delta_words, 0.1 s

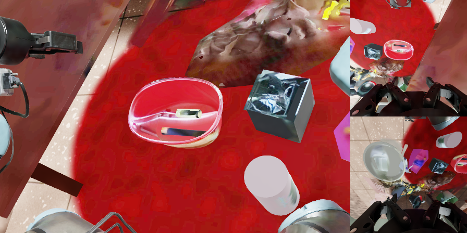R 174 442 348, 11 86 49, -97 -1 22, 88. L -437 458 460, 8 88 46, -99 0 17, 88. Camera 868, -35 81 47, 92 40 0

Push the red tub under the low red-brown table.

R left 10 down 17 away 19 cw 5 tipleft 6
